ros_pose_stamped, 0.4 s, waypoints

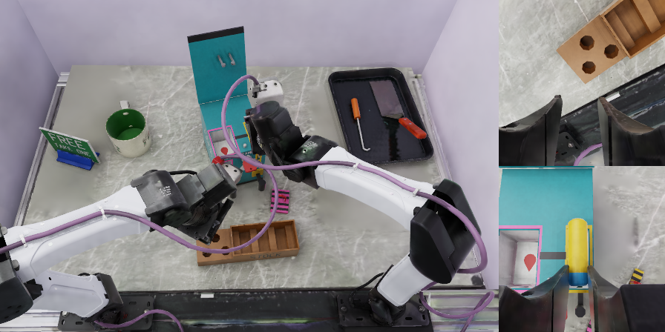R 362 -28 205, 83 24 -50, 28 -96 0, 19. L 147 95 156, 33 -23 -92, -50 -87 3, 35. Camera -174 22 975, 50 -3 -87, -2 -100 3
right_pose: {position: {x: 0.3622, y: -0.0281, z: 0.2052}, orientation: {x: -0.856, y: -0.125, z: -0.498, w: 0.070}}
right_gripper: {position: 0.0191}
left_pose: {position: {x: 0.1473, y: 0.0947, z: 0.1560}, orientation: {x: 0.946, y: -0.250, z: 0.193, w: 0.069}}
left_gripper: {position: 0.0350}

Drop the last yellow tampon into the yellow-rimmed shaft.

right_pose: {position: {x: 0.3623, y: -0.0299, z: 0.1934}, orientation: {x: -0.859, y: -0.118, z: -0.495, w: 0.062}}
right_gripper: {position: 0.0000}
left_pose: {position: {x: 0.1540, y: 0.0969, z: 0.1500}, orientation: {x: 0.944, y: -0.249, z: 0.209, w: 0.053}}
left_gripper: {position: 0.0338}
